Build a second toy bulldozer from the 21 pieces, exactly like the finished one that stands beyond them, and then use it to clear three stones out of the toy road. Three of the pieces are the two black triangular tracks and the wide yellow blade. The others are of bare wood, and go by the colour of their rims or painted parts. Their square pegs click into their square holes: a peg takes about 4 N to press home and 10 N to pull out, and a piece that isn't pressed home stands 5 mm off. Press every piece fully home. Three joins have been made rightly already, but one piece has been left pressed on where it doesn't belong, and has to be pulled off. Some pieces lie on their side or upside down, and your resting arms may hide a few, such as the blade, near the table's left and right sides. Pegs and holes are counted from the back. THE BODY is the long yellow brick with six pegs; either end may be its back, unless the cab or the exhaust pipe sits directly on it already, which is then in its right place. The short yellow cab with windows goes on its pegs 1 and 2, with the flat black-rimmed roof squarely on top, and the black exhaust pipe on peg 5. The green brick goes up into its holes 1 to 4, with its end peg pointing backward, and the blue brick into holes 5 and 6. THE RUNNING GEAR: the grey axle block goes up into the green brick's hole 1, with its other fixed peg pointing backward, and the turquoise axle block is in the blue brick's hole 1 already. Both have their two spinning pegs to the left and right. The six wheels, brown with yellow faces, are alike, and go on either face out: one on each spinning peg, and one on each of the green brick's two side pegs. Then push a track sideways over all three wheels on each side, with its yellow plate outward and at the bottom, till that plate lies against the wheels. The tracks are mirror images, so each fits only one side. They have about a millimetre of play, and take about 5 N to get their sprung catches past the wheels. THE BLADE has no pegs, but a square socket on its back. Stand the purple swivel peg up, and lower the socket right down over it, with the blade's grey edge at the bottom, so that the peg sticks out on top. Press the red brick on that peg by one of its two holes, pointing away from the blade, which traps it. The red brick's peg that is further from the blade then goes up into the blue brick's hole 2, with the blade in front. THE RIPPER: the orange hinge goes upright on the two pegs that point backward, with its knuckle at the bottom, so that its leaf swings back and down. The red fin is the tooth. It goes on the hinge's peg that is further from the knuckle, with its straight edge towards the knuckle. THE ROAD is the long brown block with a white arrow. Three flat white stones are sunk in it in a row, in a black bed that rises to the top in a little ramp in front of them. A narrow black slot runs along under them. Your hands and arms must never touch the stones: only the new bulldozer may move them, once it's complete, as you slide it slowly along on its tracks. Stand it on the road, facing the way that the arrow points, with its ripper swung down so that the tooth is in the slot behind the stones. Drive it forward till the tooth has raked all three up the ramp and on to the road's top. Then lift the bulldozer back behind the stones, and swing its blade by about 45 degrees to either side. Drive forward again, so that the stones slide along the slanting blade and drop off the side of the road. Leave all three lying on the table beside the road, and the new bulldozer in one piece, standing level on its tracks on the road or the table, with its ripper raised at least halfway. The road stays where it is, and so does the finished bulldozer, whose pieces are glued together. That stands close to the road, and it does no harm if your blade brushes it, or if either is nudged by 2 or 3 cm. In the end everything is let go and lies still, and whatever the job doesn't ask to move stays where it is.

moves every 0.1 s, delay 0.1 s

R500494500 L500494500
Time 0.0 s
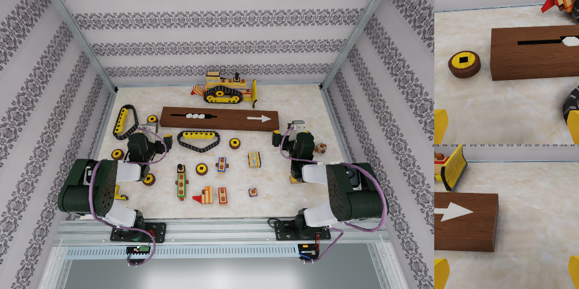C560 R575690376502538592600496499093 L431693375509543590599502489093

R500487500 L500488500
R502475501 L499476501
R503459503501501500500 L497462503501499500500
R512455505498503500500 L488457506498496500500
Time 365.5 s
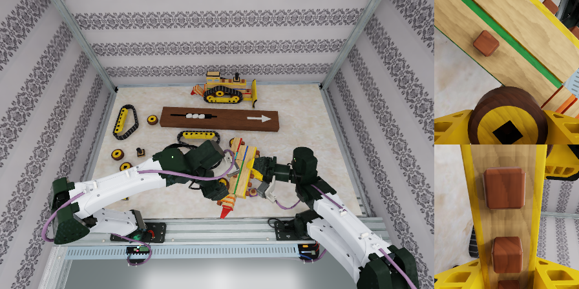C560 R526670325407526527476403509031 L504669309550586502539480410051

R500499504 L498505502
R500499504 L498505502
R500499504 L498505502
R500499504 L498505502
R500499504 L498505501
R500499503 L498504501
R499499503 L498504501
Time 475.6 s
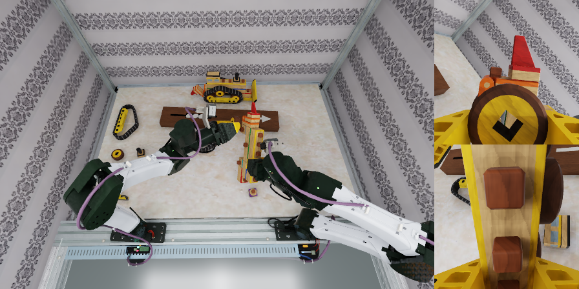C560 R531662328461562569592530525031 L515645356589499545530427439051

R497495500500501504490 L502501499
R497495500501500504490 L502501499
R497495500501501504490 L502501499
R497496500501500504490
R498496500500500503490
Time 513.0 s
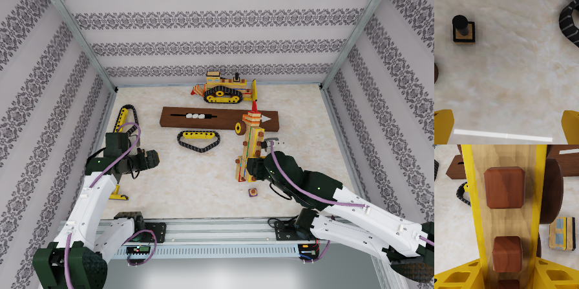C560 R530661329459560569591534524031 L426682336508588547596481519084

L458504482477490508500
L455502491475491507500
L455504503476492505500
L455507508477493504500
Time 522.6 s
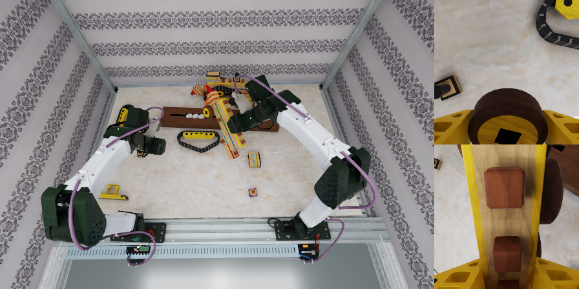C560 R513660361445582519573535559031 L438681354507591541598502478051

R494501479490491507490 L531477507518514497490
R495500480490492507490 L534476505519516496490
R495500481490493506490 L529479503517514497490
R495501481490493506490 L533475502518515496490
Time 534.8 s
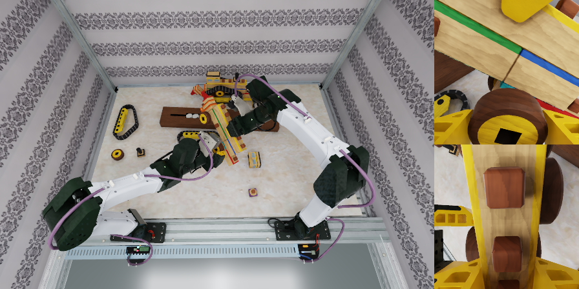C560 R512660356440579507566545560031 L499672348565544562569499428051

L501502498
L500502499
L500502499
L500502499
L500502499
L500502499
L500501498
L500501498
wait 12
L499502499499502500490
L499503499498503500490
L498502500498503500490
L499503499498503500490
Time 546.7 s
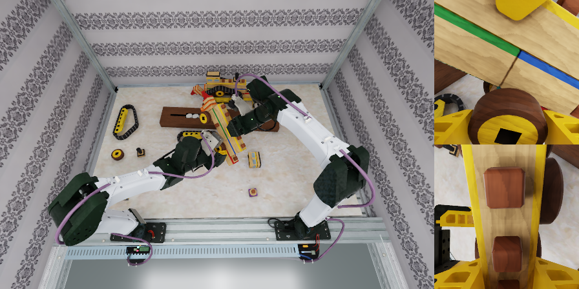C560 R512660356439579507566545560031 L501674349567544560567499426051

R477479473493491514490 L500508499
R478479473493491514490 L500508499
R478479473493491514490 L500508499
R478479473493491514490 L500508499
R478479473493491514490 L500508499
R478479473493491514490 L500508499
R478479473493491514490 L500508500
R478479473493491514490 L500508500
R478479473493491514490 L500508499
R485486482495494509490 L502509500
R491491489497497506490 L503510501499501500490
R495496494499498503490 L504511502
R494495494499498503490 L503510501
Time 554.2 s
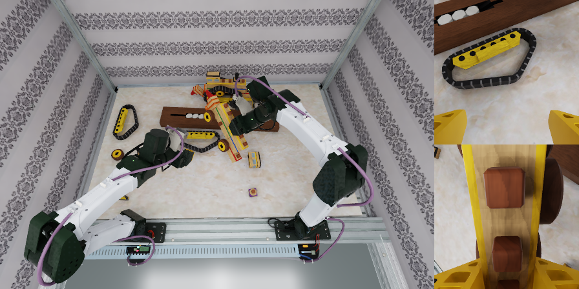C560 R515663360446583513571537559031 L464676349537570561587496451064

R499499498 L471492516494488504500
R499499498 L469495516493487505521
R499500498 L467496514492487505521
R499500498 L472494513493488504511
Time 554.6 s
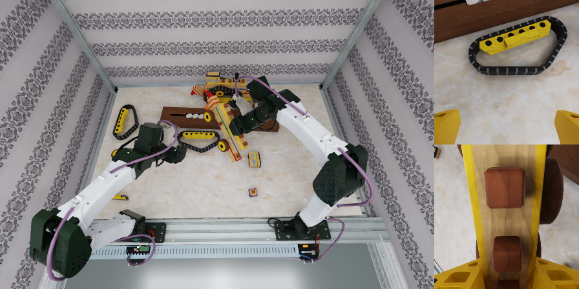C560 R515663360446583513571537559031 L454678352527576559592496462079

R499500498 L467494513493487504500
R499500498 L464495511491486504500
R499500498 L469494510493488504500
R499500498 L467495508492487504500
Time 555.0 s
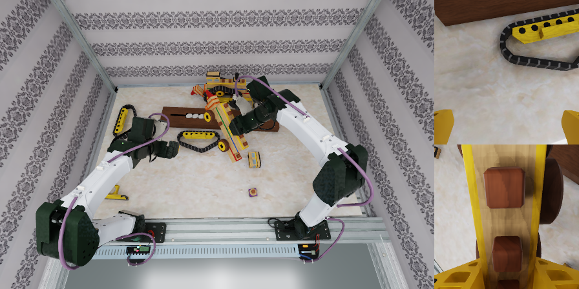C560 R515663360446583513571537559031 L442680355516584552597496478084

L464496505490486504500
L468495506492487504500
L465495504491486504500
L462496500489486504500
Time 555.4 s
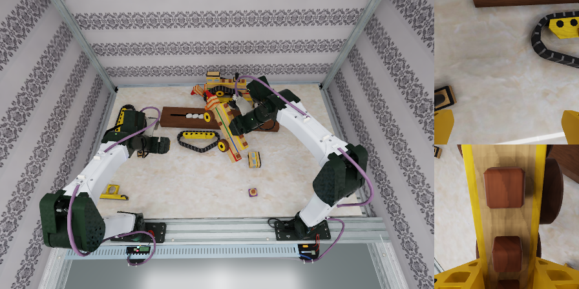C560 R514663360445583513571538559031 L433682356509589545599495489084

L466495501491487503500
L463496498490486503500
L462497494488486503500
L468495496490488503500
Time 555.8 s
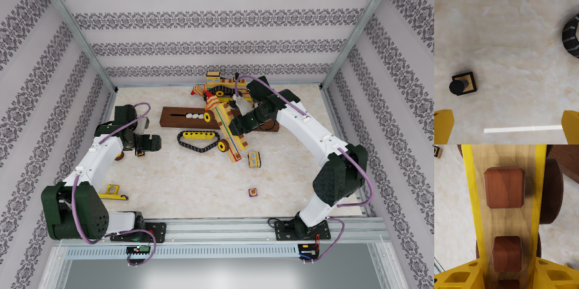C560 R514663360445583513571538559031 L424683355504593537600495501084

L465496494489487502500
L463497491487486502500
L468496493489488502500
L466497497488487501500
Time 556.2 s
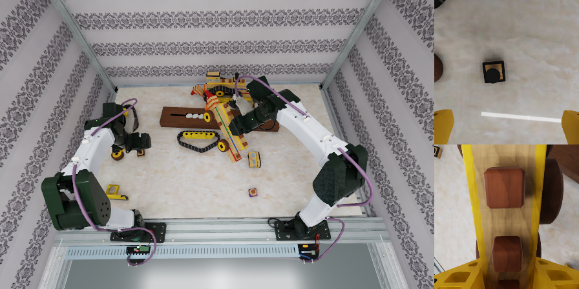C560 R514663360445583513571538559031 L411684354500597526598495518084

L463498499487487501500
L465498501489488501500
L463502501488488501500
L463503500487488500500
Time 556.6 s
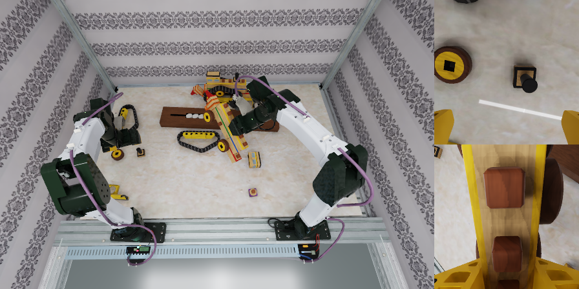C560 R514663360445583513571538559031 L401686355500599517596495529084

L462504502487488500500
L461508500488488500500
L466510495488489500500
L470510494489490500500
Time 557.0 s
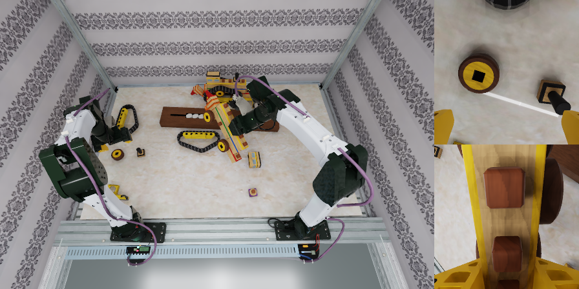C560 R514663360445583513571538559031 L390690357502600508591495541084

L474508495490492500500
L484508495492495501500
L490507495493497502500
L495507495494498502500
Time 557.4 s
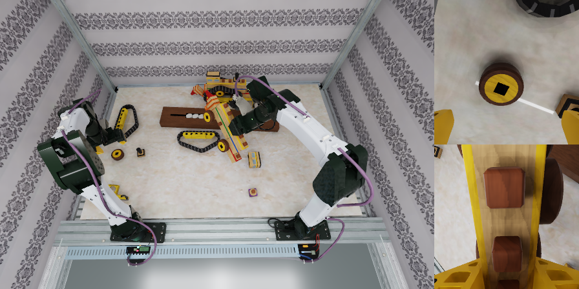C560 R514663360445583513571538559031 L384694357503600503589496546084

L495508495495498502500
L495510495495498502500
L495512496496498503500
L495513496496499503500
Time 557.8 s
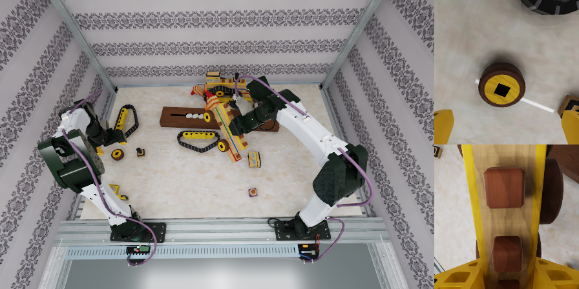C560 R514663360445583513571538559031 L384696356504600502588496547084

L494513497496499503500
L494509498497499503500
L494506498497499503500
L494504498497499503500
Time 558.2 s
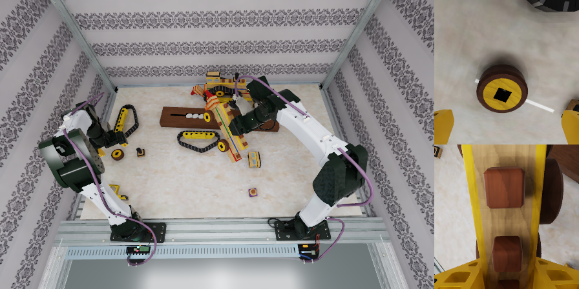C560 R514663360445583513571538559031 L384698356504600502588496547084

L494503498497499503500
L495503498497499503500
L495503497496499503500
L495503497496499503500
L495503497496499503500
L495503497496499503500
L495503497496499503500
L496502498497499502500
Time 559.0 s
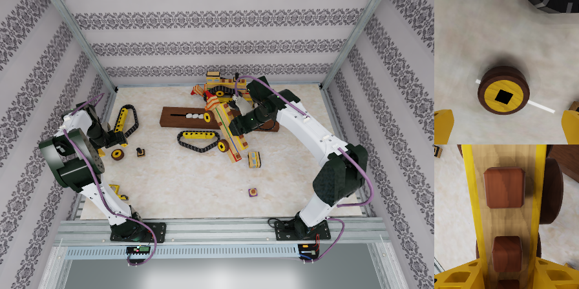C560 R514663360445583513571538559031 L384699356503600500588497547084

L497500499
L498498500
L499497500
L499497501
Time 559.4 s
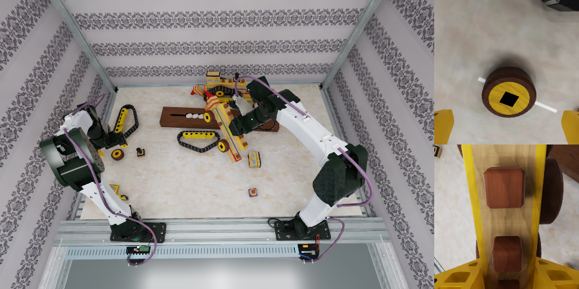C560 R514663360445583512571538559031 L383700355502600499588499547084

L499497501
L499497501
L499497501
L499497501
L499497501
L500497500
L500498500
L501499499
L501499499
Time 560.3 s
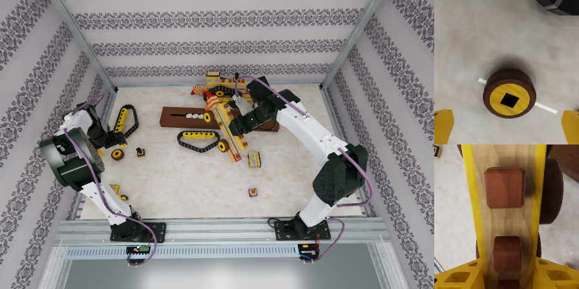C560 R514663360445583512571538559031 L383699356501600499588499548084

L501499498
L503508501500501501500
L506517504501502502500
L506517504
L505522502
L504523503
L503521503
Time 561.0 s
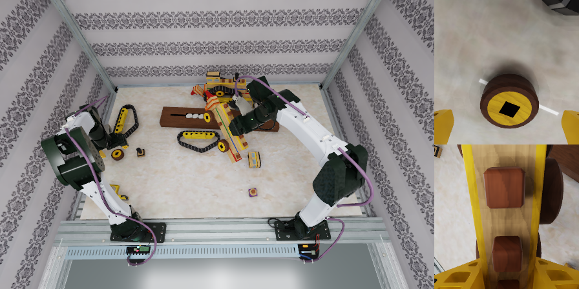C560 R514663360445583512571538559031 L383704356500600499588500548084

L504520502
L504518502
L504516502
L504516502
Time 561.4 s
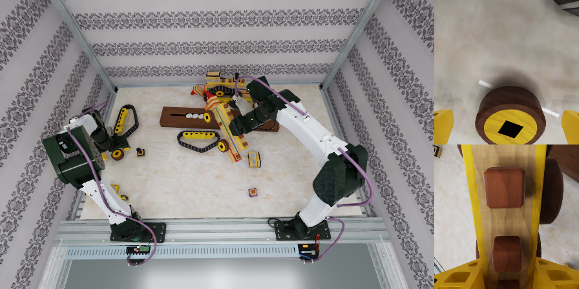C560 R514663360445583512571538559031 L383708356500600500588500548084

L504514502
L505511501
L505508501
L504506498500500500500
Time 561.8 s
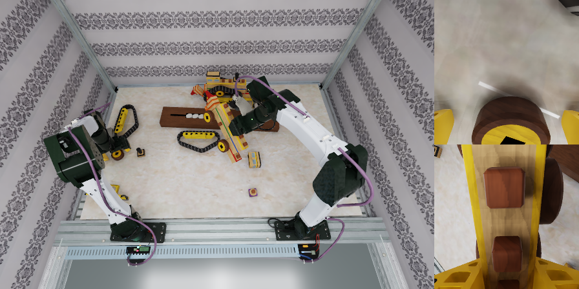C560 R514663360445583512571538559031 L383710356500600500588500548084

L503506494499500499500
L503506494
L503506495
L504506496
L504505496
L504505496
L504506496
L504506496
L504505496
L504505496
L504505496
L504506496
L504505496
L504506496
L504506496
L504505496
L504505496
L504506496
L504506496
L504506496
L504505496
L504505496
L504506496
L504505496
L504505496
L504505496
L504505496
L504506496
L504505496
L504505496499500499460
L504505496499500499460
L504505496499500499460
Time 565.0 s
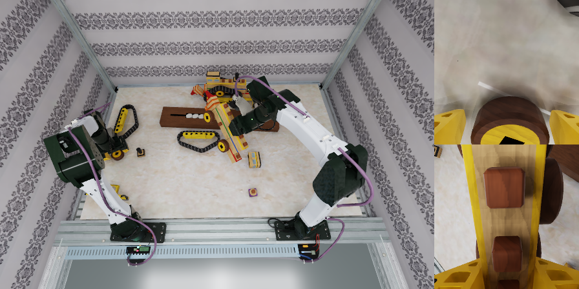C560 R514663360445583512571538559031 L383710356500600500588500548058

L504505496498500499460
L504505496498500499460
L504505496498500499460
L504505496
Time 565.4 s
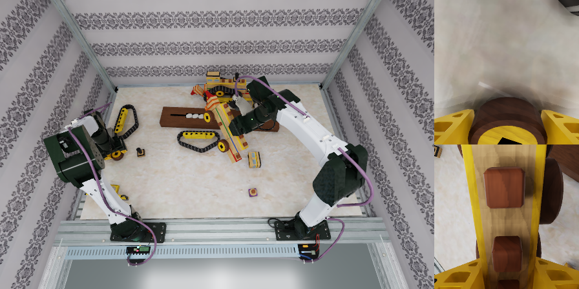C560 R514663360445583512571538559031 L383710356500600500588500548051

L504505495
L503505495
L503505495
L504505496
L504505496
L504505496
L503505496
L504497495
L504490496
L505474497499502500490
L507459498499503500490
L512452507503510501490
L518449514508516503490
L525454517510522503490
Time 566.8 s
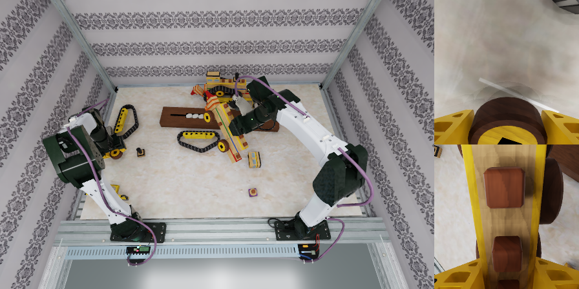C560 R514663360445583512571538559031 L384703357500600500590500545051

L529459518510525503490
L528463519511526503490
L528463519511527503490
L528462520513527503490
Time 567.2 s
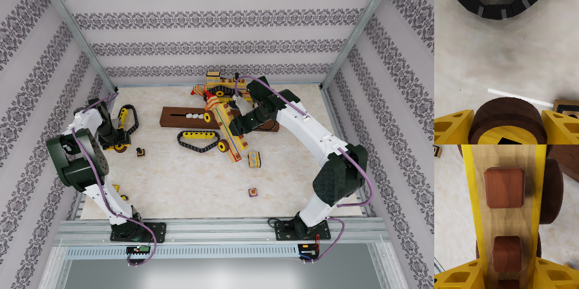C560 R514663360445583512571538559031 L392697362498600506597501523051

L530461521514527503490
L531462521515527503490
L532464522516527503490
L533467521516527503490
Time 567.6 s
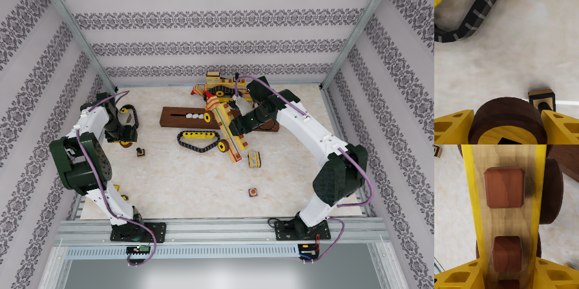C560 R514663360445583512571538559031 L400692365497599512600503502051

L533470521516527502490
L534473520516527502490
L535474518517528502490
L536474517517528502490
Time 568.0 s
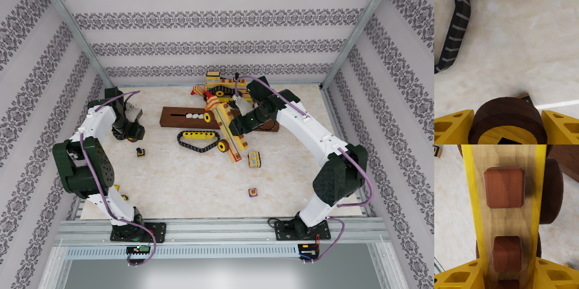C560 R514663360445583512571538559031 L410687370498598521597507476051

L537472518518528502490
L537470519519527502490
L538470517519527502490
L539470515519527502490
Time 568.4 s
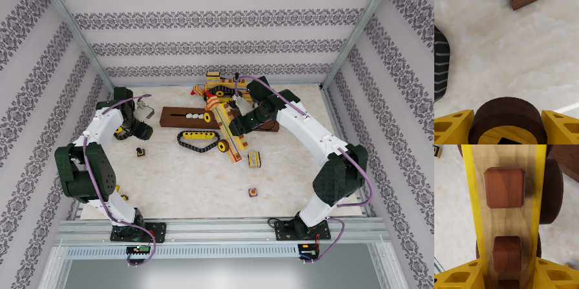C560 R514663360445583512571538559031 L419684372501595530588514454051

L539469515519527502490
L539468514520527502490
L540468513520527502490
L540467511520527502490
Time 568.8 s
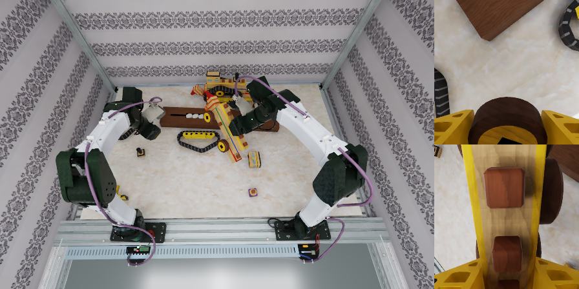C560 R514663360445583512571538559031 L428681374505593537576521439051

L541466510520528502490
L541466509521527502490
L541466507521527502490
L542465505521527501490
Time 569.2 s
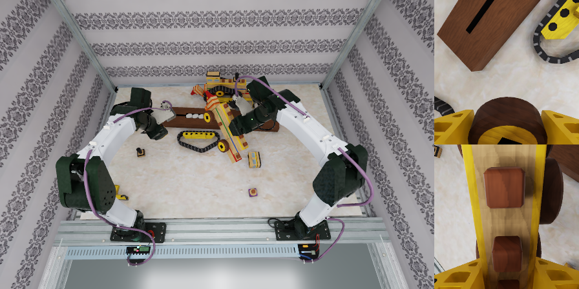C560 R514663360445583512571538559031 L440677374511588545557532424051

L542463505522527501490
L542462503522527501490
L542462502523527501490
L542461500523527501490
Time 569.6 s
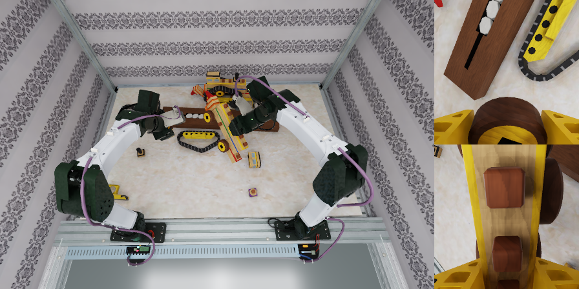C560 R514663360445583512571538559031 L449674373518584551539542418051

L542461499523526500490
L543460497523526500490
L542460496524526500490
L542459494524526499490
